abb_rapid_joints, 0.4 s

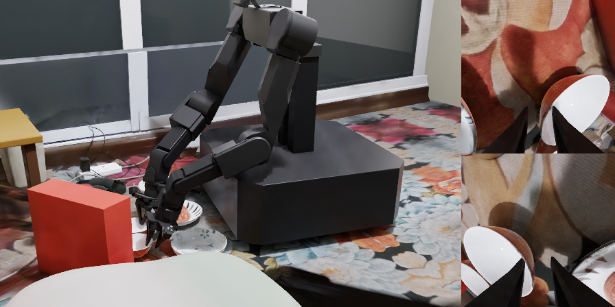R joints -33 -8 45 -27 -106 -34 4, 567 20 37, 32 24 -92, -75 -53 -40, 33. L joints 21 -4 -12 47 105 42 6, 571 185 41, 41 -2 -91, 91 -2 41, 29. Torso joints 328. Base. Camera 779 1689 895, -28 -90 -34, -95 30 0
T_ROB_R: MoveAbsJ [-32.6,-8.3,45.3,-26.7,-106.5,-33.9,4.4], vmax, fine, tool0;
T_ROB_R: g_MoveTo 32.6;
T_ROB_L: MoveAbsJ [20.8,-3.7,-11.9,47.1,104.8,42.5,6.0], vmax, fine, tool0;
T_ROB_L: g_MoveTo 29.4;
Set_torso [328.3];
Set_base [0.0,0.0,0.0];

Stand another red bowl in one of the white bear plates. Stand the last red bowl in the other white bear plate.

T_ROB_R: MoveAbsJ [-33.1,-8.7,47.4,-26.4,-109.0,-33.9,3.6], vmax, fine, tool0;
T_ROB_R: g_MoveTo 0.0;
T_ROB_L: MoveAbsJ [21.0,-3.7,-12.1,46.5,104.7,42.1,5.7], vmax, fine, tool0;
T_ROB_L: g_MoveTo 0.0;
Set_base [-0.1,-0.1,0.0];
